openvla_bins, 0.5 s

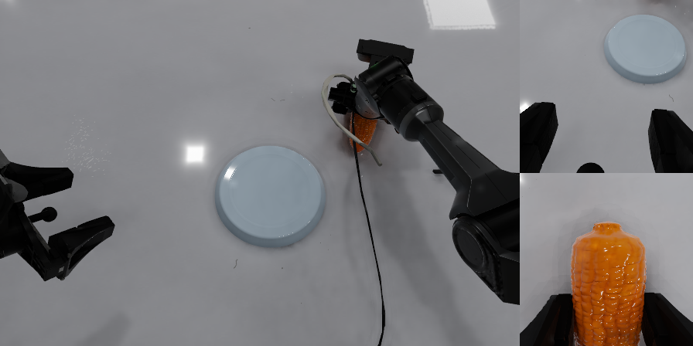R 199 -119 804, 13 2 99, 96 23 -13, 49. L -215 37 515, 61 -25 75, 68 65 -34, 68. Camera 694, 0 -45 -89

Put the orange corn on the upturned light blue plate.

118 132 94 127 128 125 18 128 128 128 128 128 128 230
